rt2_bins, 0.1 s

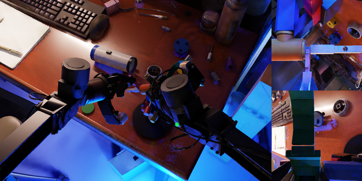R 378 -29 205, 72 35 -60, -31 -61 -73, 28. L 407 38 196, 50 -74 -45, 34 64 -69, 8. Camera 2 -4 879, 48 4 -88, 2 -100 -3

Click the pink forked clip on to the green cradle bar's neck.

0 128 128 128 128 128 128 255 128 127 127 128 128 128 255
